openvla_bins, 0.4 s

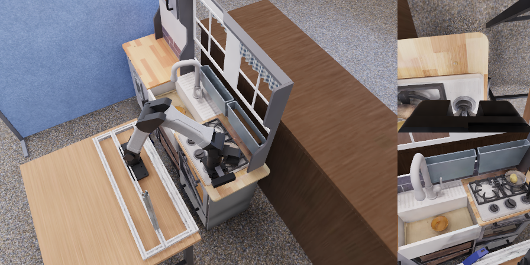R 42 143 1334, -1 57 82, -92 32 -23, 10. Camera 1209, 0 -56 -83

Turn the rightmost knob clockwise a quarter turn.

127 124 121 126 133 126 72
